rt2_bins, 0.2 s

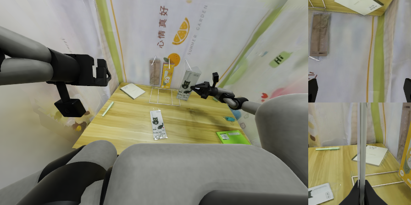R 507 -201 200, 31 95 0, 95 -31 -1, 4. L 320 242 362, 79 -2 -61, 2 100 -1, 89. Base. Camera 63 58 511, 70 -4 -72, -1 -100 5

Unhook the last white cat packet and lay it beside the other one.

0 111 133 121 126 151 126 255 128 128 128 128 128 128 2 128 128 128
